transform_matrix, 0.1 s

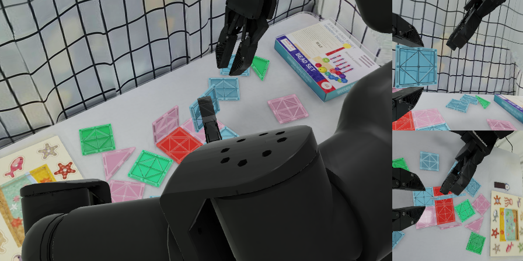R 450 -71 210, -15 44 -89, 99 11 -12, 29. L 415 0 149, 90 -43 -6, -12 -12 -99, 74. Camera -108 381 872, 53 -36 -77, -56 -83 0
right matrix: -0.049 0.987 -0.153 0.450 0.891 0.113 0.439 -0.071 0.451 -0.115 -0.885 0.210; gripper: 0.029
left matrix: -0.413 -0.120 0.903 0.415 -0.896 -0.124 -0.426 0.000 0.163 -0.985 -0.057 0.149; gripper: 0.074

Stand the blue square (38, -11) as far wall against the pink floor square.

right matrix: -0.101 0.977 -0.187 0.450 0.894 0.172 0.413 -0.059 0.436 -0.126 -0.891 0.215; gripper: 0.031
left matrix: -0.413 -0.117 0.903 0.416 -0.896 -0.125 -0.426 0.000 0.163 -0.985 -0.053 0.150; gripper: 0.064
